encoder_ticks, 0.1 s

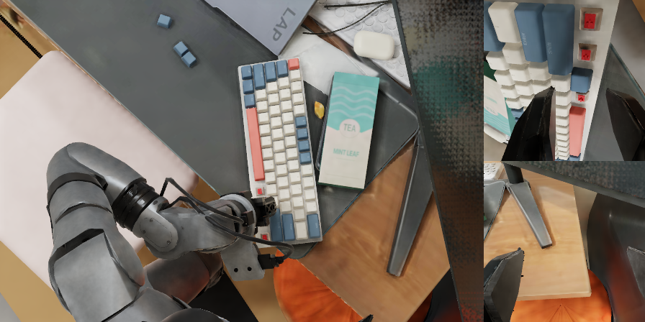R joints 28 -9 7 -46 8 26 6, 230 -134 96, 92 19 -33, 20 -98 -2, 80. L joints -15 54 -56 -48 82 44 -82, 197 124 38, 45 -1 -89, -79 47 -40, 39. Camera 125 65 878, 11 15 -98, 82 -57 0
2368,1941,2129,1525,2143,2341,2111,80,1872,2661,1415,1504,2978,2546,1120,39

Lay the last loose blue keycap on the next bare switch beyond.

2368,1941,2129,1525,2143,2341,2111,80,1886,2705,1459,1463,2942,2577,1122,40
